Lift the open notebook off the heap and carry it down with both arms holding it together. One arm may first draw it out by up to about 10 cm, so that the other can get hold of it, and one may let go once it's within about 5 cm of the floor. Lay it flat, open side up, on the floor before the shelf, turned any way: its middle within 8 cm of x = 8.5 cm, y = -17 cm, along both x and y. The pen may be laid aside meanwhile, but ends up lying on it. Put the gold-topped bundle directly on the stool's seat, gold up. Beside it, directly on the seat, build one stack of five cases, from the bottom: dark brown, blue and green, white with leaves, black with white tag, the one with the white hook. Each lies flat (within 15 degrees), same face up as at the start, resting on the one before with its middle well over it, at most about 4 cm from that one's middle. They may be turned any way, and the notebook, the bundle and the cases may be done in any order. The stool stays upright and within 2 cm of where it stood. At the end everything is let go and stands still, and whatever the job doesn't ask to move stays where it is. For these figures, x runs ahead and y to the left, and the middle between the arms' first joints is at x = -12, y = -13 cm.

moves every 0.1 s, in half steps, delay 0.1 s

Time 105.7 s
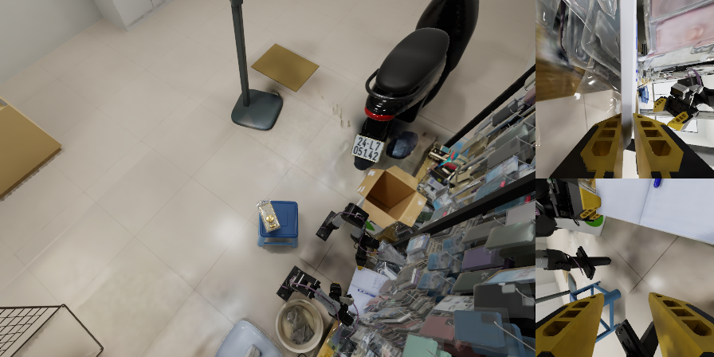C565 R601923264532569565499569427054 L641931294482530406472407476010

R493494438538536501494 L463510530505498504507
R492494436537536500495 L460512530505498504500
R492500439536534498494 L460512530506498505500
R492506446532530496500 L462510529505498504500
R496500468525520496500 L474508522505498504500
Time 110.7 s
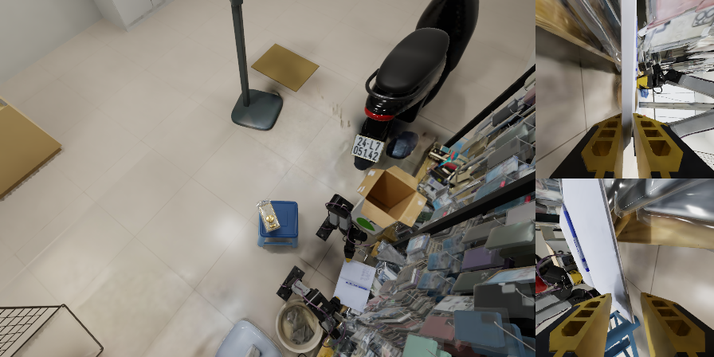C565 R606944253556550566474586457034 L626932304482531407473407475010

R508496497495500494494
R505498496496500495494
R505498496498500497494
R505496496498498497494
R505498496498498497494
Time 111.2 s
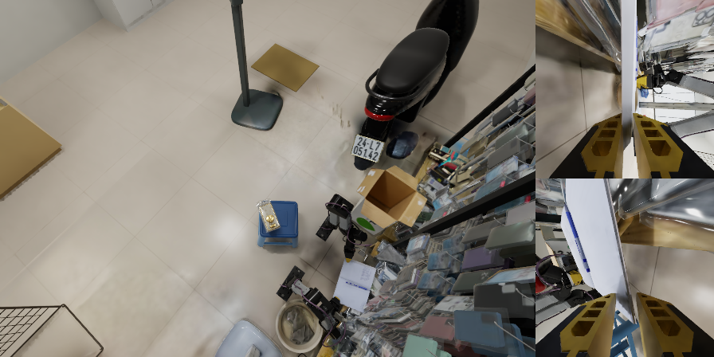C565 R607944253557550565475586456023 L626932304482531407473407475010

R505498496498500497494
R505498496498500497494
R500500497500500500494
R496502501502500506494 L496498501
R492504503503500508507 L496498501
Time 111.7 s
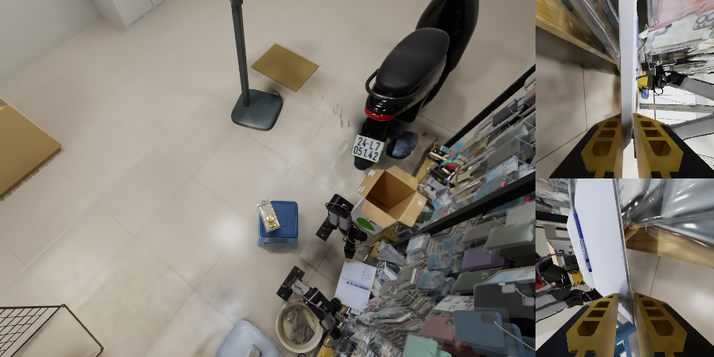C565 R609943252559549564480586453018 L627933304484532407474407473010

R490506503503500508500 L496498501
R481502512504502509500 L487496510500506497500
R472498519504500509500 L478494517500510497500
R458494531503500508500 L466494528503516498500
R448490541502500509500 L456496535503520498500
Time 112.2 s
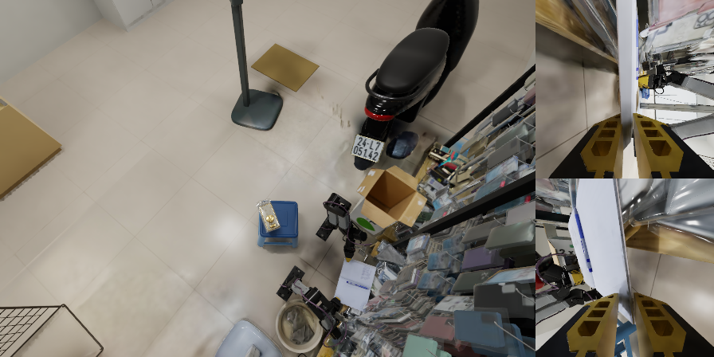C565 R607943253558549565479586454018 L625932306483533407474408472010

R440490550500500507500 L454500539504526499500
R440490553502500509500 L457502540504530499500
R438492557502500509500 L460506540506534498500
R439494558502500509500 L457508542505536496500
R437494560504502509507 L454510545505536496500
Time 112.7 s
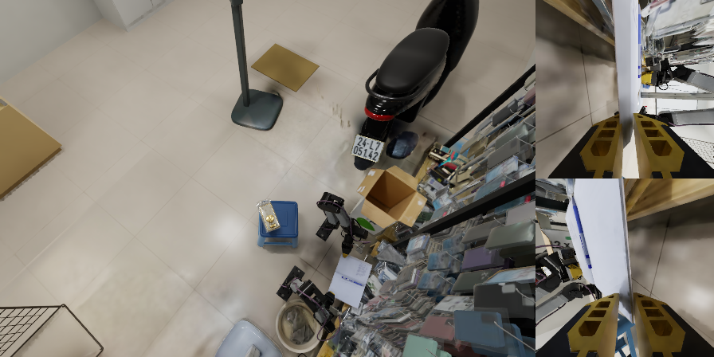C565 R597941262556553563476584450017 L621932313470536412472408473011

R438492561504502509500 L452508546505536494500
R440496560506502508500 L453516548506536491507
R442504559504502509500 L455524546506538488500
R451528552507502512500 L461546542506534491500
R461548544505504514507 L469562536504528489500
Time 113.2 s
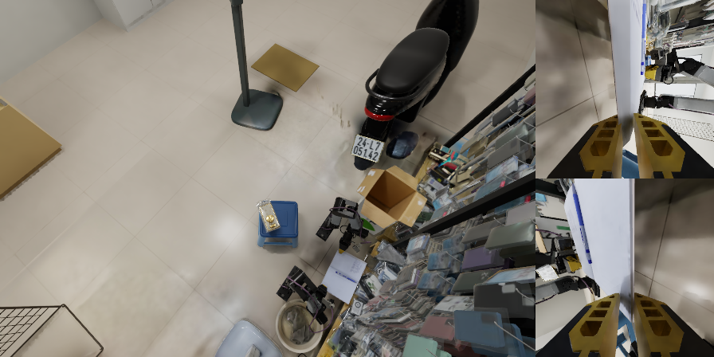C565 R586941271554558561472581448016 L615936320454537419471408474012

R479566528505506514500 L481576524504522489500
R490576517502508513500 L491584514504516485500
R502580509501508514500 L499588508504512485500
R503580508501510514500 L502588506502510486500
R504576505499512516500 L504586502502506489500
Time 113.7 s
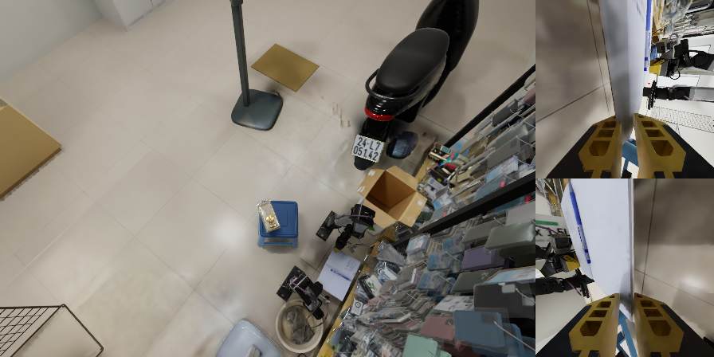C565 R584955274549563560465577447016 L612951323448540424473408470012

R504574505500516517500 L506582501503504490500
R505570504502518519500 L507578500504502492500
R504568505503520520500 L510576497506500495500
R502564506502522523500 L510574497508498497507
R502562506504524525500 L510572497509498498500
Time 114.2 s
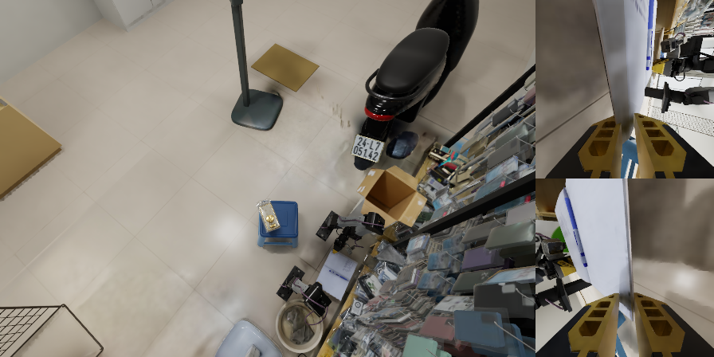C565 R585969274546570555456571446017 L613966324448542426476409465013

R499556506505524524500 L508564497510498500500
R498552507505526524500 L506556495508496501500
R495542506507524520500 L504546495507496502500
R496534508509522518500 L505538494506496501500
R493528510510520517500 L505532494504496502500
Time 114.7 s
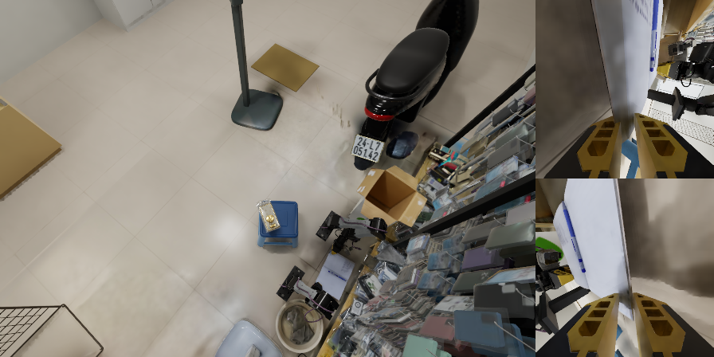C565 R586979273543576549445565448017 L613977324448546428481411458014

R492524513509518516500 L506530495503496500500
R488514517512514513500 L505522496
R486506518513512510500 L505512496
R487500520513510508514 L505506496499502496514
R484498522513508508505 L505504496499502496505
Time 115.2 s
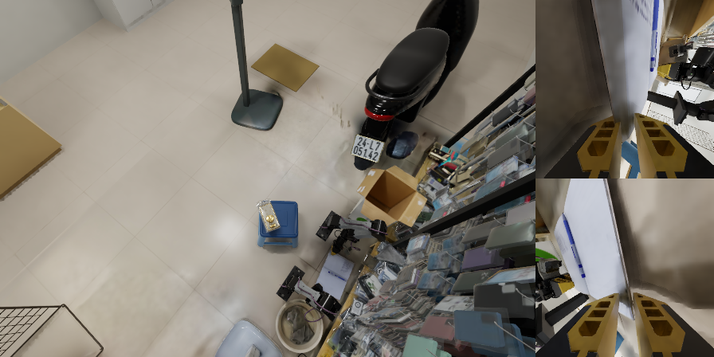C565 R587982272543578546439563451021 L614980324449547428482412455018

R484498522510506507511 L502500496499500498510
R483498520509504506506 L501494494497498502505
R478500511502500509506 L504492502503498498505
R476500495491498512500 L506492508511500492500
R474502482481494514500 L513492518521500482500
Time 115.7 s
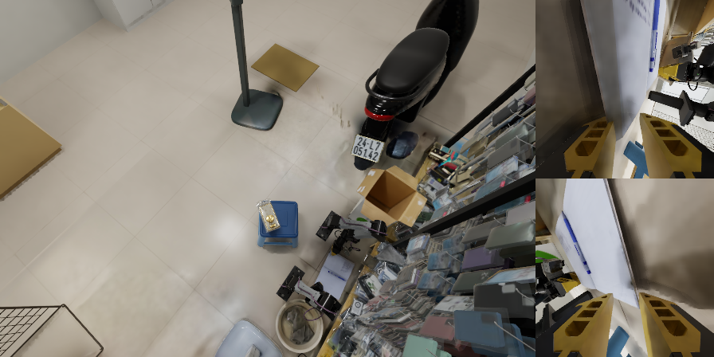C565 R585981274541577548436562455032 L614981324450550430478414454028

R471502472472492519500 L521494524528502474500
R469492466467492520500 L528490527530502470500
R468480467466490521500 L532484526532502469500
R470462470467492520500 L530466520526498471500
R474452475472492519500 L525448514521496474500
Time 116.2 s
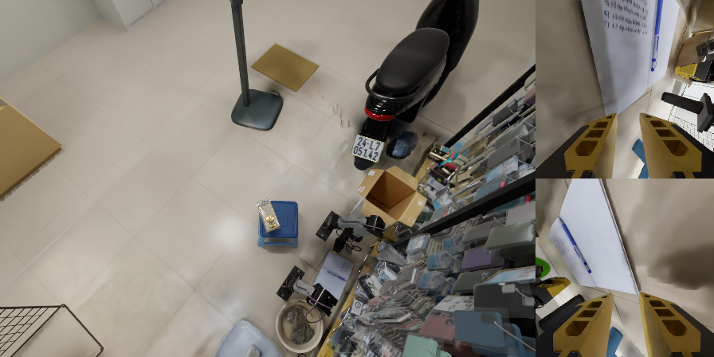C565 R584977269536586537434551445032 L619977328461569439460428443028

R474446479476494518500 L518436511516494481500
R471446482477496520500 L513432510514494485500
R470468487484498519500 L501456512512494496500
R471488492490500517500 L490480513512496506500
R474504495495500516500 L478502517512496513500
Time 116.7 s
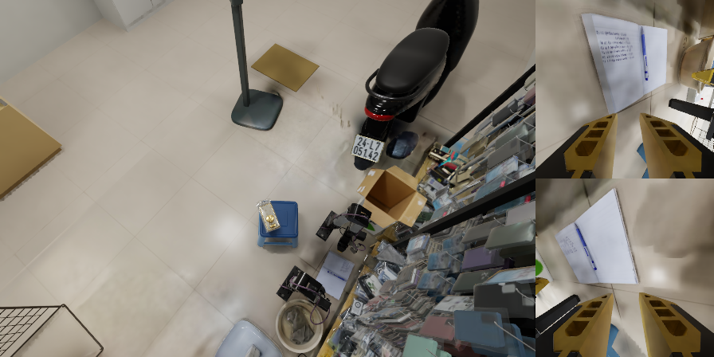C565 R583966266532590528435543437032 L624965328474577441450437440028

R481506492494500512500 L482504513508496511500
R490504487493500508500 L490502507505498506500
R496502485491500504500 L494502505504498505500
R499502486492500503500 L495502504
R502500489494500502500
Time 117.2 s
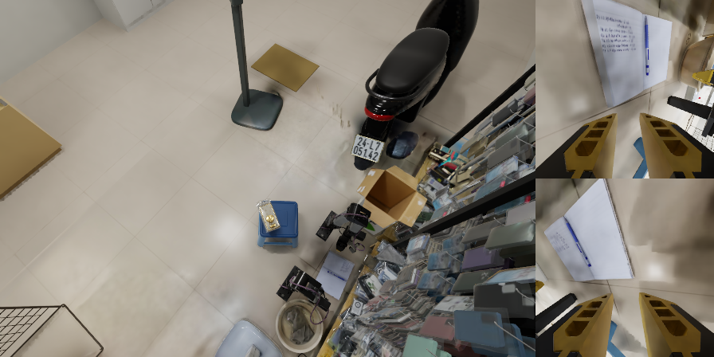C565 R581967266528592527432539437032 L622966329471578444453437438028

R502500493
R502500496
hold
hold
hold
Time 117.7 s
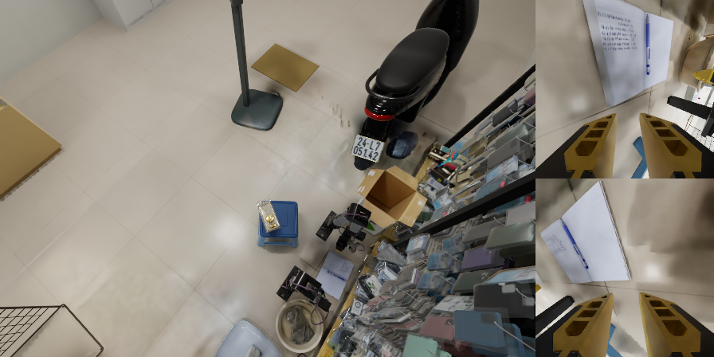C565 R581967265527593525432537437032 L622966329471578444454437437028

R512484506498498497505 L504482502501498492500
R523470510494498495505 L508462504502498486500
R536448515491498492511 L516436505502496476500
R545438516488502491509 L519424506504496472500
R543434518490504493513 L511420512509494476500
R540436520490506497509 L503422518513492480500
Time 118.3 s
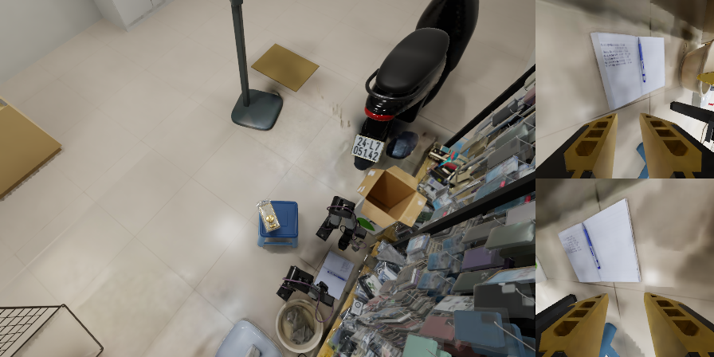C565 R589957268533592520440537429049 L627954329488581442443447437028

R537442520490508500512 L507422520514490482500
R540444523489508498508 L513418520513490480500
R545448524487508500511 L517418520513488480500
R551450524486508498507 L520416520513488480500
R559456526485510496508 L523416520513486480500
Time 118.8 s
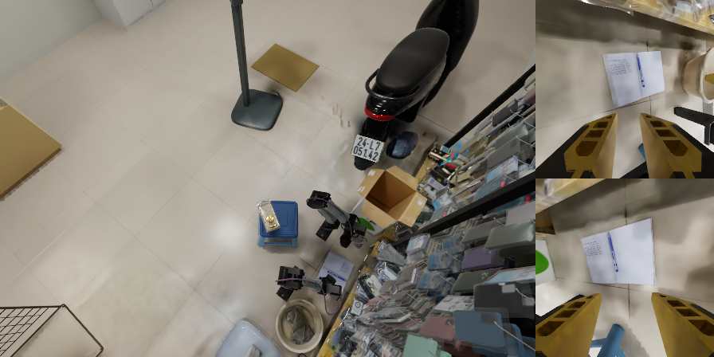C565 R599945275536592514444534425067 L629938331503584446440459432028

R560464527483510498505 L528414521513486480500
R563476530484510499507 L531412522513484480500
R566480531483508500500 L534410522511484482500
R570484533484508499505 L537408522511482482500
R572486533483508498500 L537408522511482482500
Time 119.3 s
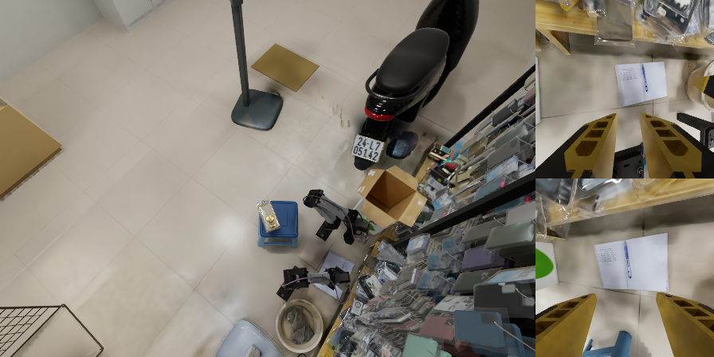C565 R611940283536593507446527420077 L634922334516587454442470424028

R572488536483508498500 L540410523511480482500
R572490536482506499500 L541412524512480483500
R572490536482506499505 L542412526511478484500
R569492536482506499505 L542410526510478483500
R568494537482506499506 L543410528510478483500
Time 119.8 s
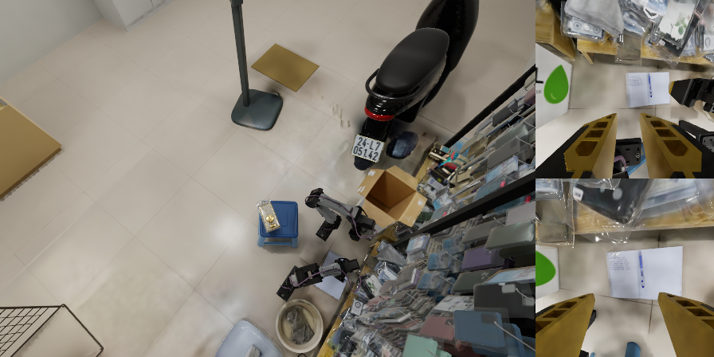C565 R626937293537593499448519417082 L640906338527589462449480417028

R566494535482504499500 L543410528511478482500
R568498534482504499500 L550412533511478482500
R570500533480506500500 L552418536510478483500
R568506531481508502505 L558424544510476483500
R570510530481508502505 L561428544510478483500
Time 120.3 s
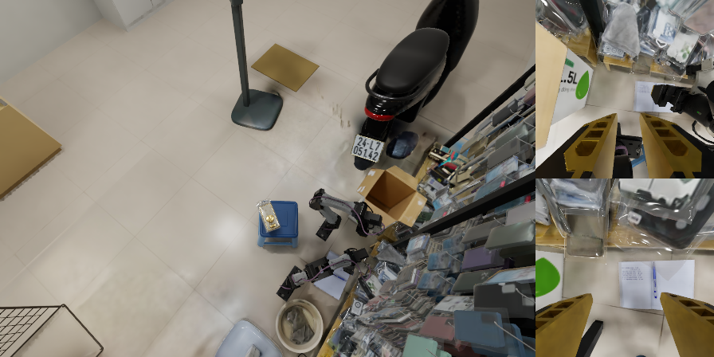C565 R641936303538592491450512414088 L649892343536589472460488409028

R567516522482510503500 L566436545508482484500
R569520518482510503500 L570442547508484484500
R569526516482512506500 L573448550508486487500
R568530514483514508500 L574452549508490487500
R554530509485514506505 L574454549506490485500
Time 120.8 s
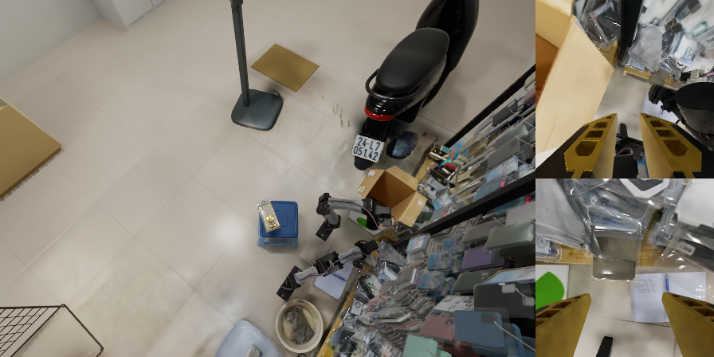C565 R658938310537592484448506415090 L662885353540590483475493403028

R537530502486512508505 L574456549506490485500
R514524495488510507500 L576456548505490484500
R502518493491508504500 L576456545505490484500
R494516492492506503500 L558462531505494484500
R497514492494506502500 L553462528505496484500
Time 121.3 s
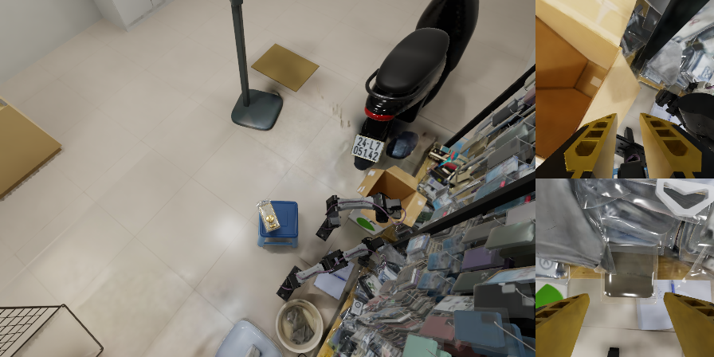C565 R663941311533592479445501416094 L674882362541591490484496401028

R499512496493506500500 L549462526505496484500
R501512494494506499500 L552460529504494482500
R502512496494504499500 L546464525505496484500
R500510497 L538468521505496484500
R502506499 L534466519505498484500
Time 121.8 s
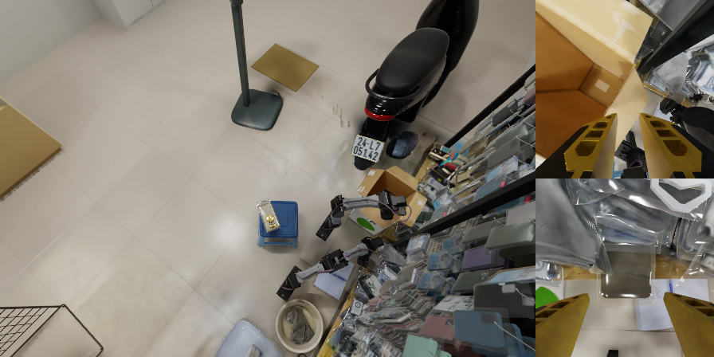C565 R662942310532592476443498418094 L680880365542591492488497401028

L533468518505498484500
L534466519505498484500
L534468519504496485500
L534468519504496485500
L530470517505498486500
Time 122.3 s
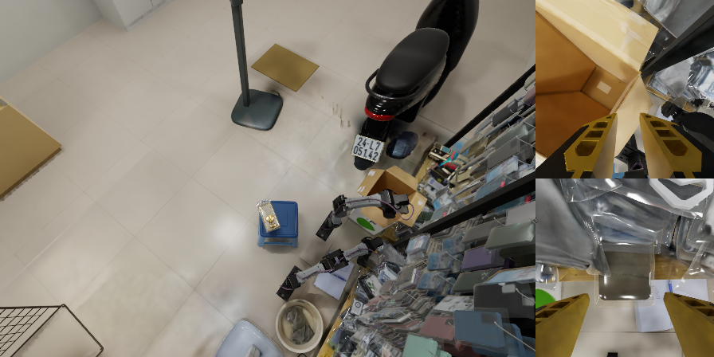C565 R662942310532591475443498418094 L683879367542590493490497401028

L524472512505498486500
L518472511505500486500
L514474509505500486500
L516474508505500486500
L514474509505500486500
L513476508503500488500
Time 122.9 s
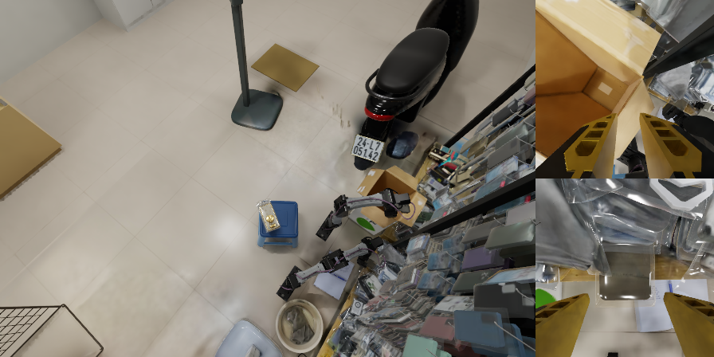C565 R662942310532591475443498418094 L684878368544590494490498401028

L512482506502500489500
L510486503501500492500
L506490501
L502494499
L499496498
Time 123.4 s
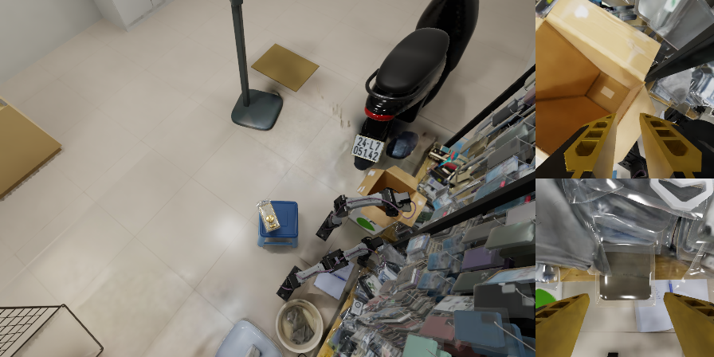C565 R662942310533591475443498418094 L686876369547588495490499401028

hold
L496498498
hold
hold
hold
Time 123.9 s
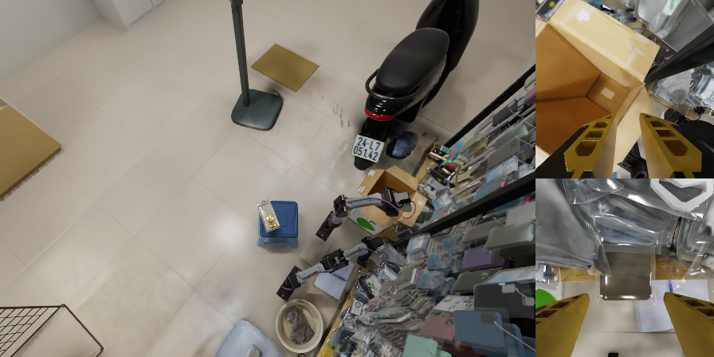C565 R663942310533591475443498418094 L686875369548587495490499401028

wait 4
R505508496
R511514492501498502500
R513522490
R512526489
R508528491
R509528488
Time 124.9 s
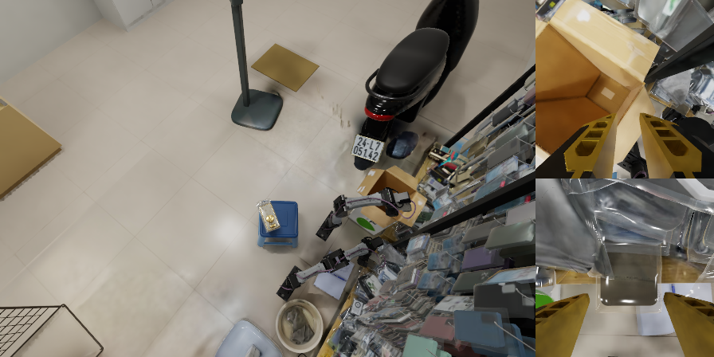C565 R664945311533591476444498417094 L686875369548587495490499401028

R506528488
R503532488
R499528488
R496524488
R493520488
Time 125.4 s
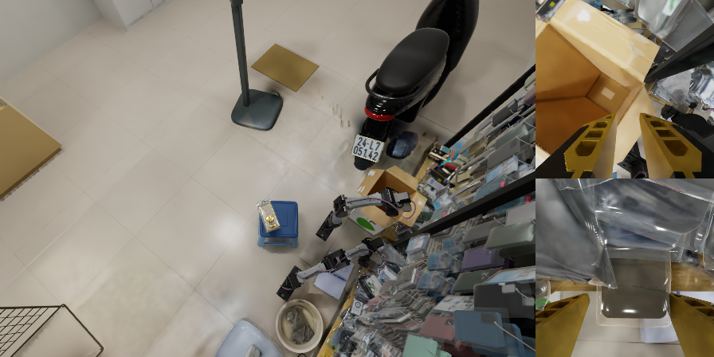C565 R666948311535591476444500417094 L686875369548587495490499401028

R492518486
R490518487
R490520487
R492516489501500504491
R494510495500500503491
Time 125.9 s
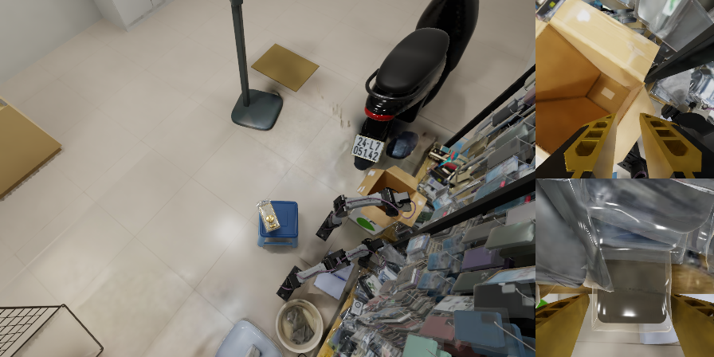C565 R666950309533591476444499417091 L686875369548587495490499401028

R497502500500500500482
R497498500500500500482
R497498500500500500482
R500498500500500500482
R489496508500500500491
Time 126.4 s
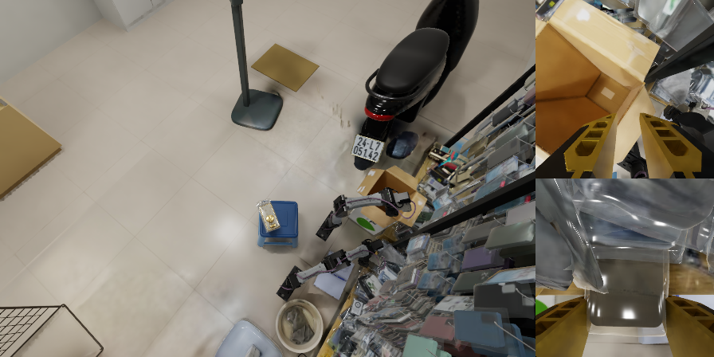C565 R665950309533591476444498417074 L686875369548587495490499401028

R478494517500500500491
R458494531500500500491
R442494539
R428492551
R424490559
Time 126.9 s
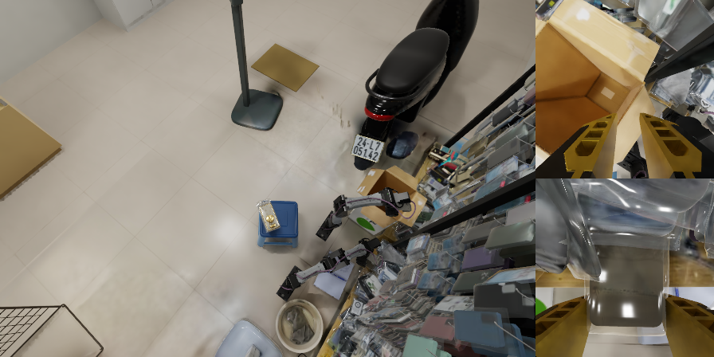C565 R660951312534590475445498417074 L686875369548588495490499401028

R426488558
R428484554506504501490
R430478553506502501490
R434472555506502498490
R443450550505504496490
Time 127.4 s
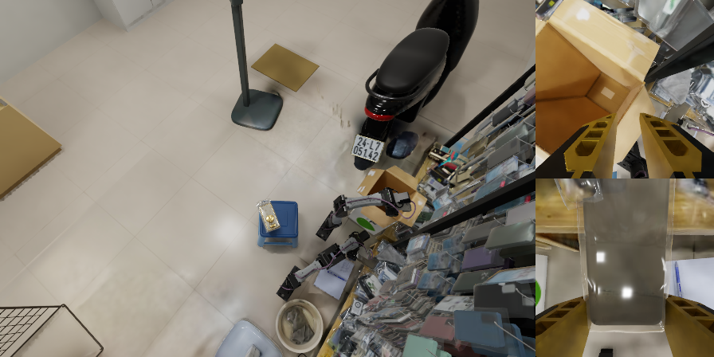C565 R646954321532591474446495416074 L686875369548588495490499401028

R451430544506504495490
R463406538507506492490
R470388530507506492490
R482404516504506492490
R493424510504506492490
